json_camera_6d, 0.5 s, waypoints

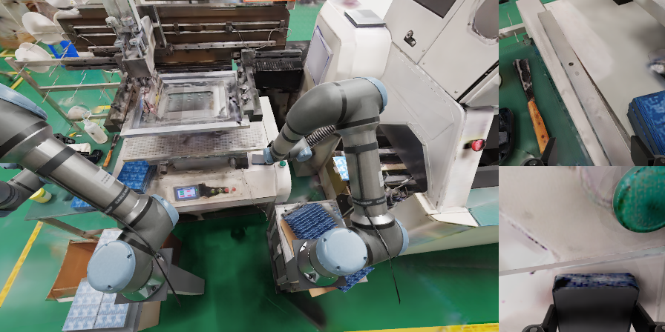R 98 -42 1183, -44 48 75, -3 83 -55, 70. L -778 -53 991, 18 -8 98, 95 27 -16, 70. Camera 998, 2 -56 -83
{"right": {"position": [0.098, -0.042, 1.183], "rotation": [0.896, 0.269, 0.354, -0.032, 0.833, -0.553], "gripper": 0.070}, "left": {"position": [-0.778, -0.053, 0.991], "rotation": [0.254, -0.958, -0.131, 0.950, 0.272, -0.156], "gripper": 0.070}}

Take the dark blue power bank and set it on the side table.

{"right": {"position": [0.098, -0.048, 1.172], "rotation": [0.896, 0.269, 0.354, -0.032, 0.833, -0.552], "gripper": 0.029}, "left": {"position": [-0.778, -0.052, 0.991], "rotation": [0.254, -0.958, -0.131, 0.949, 0.273, -0.156], "gripper": 0.070}}
